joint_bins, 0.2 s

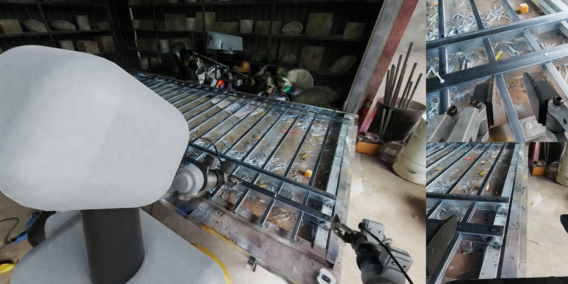R joints -92 28 56 123 69 -23 8, 535 -344 254, 93 18 -32, 19 -98 0, 100. L joints 25 -52 16 -128 -90 40 -70, 535 68 214, 81 -20 -55, -23 -97 1, 29. Camera -50 -197 807, 70 47 -54, 56 -83 0

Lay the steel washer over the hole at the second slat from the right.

122 126 134 123 129 129 122 255 112 128 146 133 116 117 122 67
